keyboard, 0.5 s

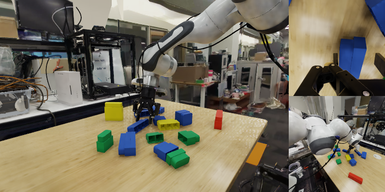R -7 288 743, -17 94 -30, 85 -1 -52, 66. Camera 316, 0 21 98, 100 1 0

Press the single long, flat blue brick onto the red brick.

> s1
